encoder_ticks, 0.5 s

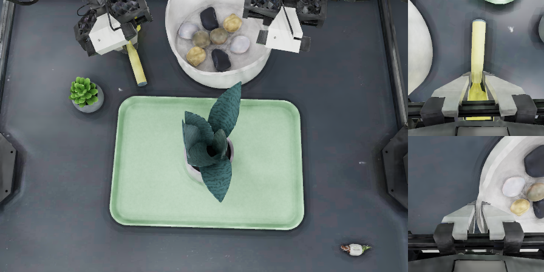R joints -44 19 7 -1 63 -121, 280 -157 71, -1 -1 -100, 16 99 -1, 5. L joints 50 20 16 -21 55 134, 273 152 34, -18 -26 -95, -35 92 -19, 17. Camera -152 1 791, 28 -1 -96, -1 -100 1
1548,2259,2131,2037,2769,666,5,2613,2273,2227,1806,2673,3568,17

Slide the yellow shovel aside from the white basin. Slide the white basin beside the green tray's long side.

1575,2287,2085,2035,2778,681,0,2627,2274,2251,1801,2649,3586,2
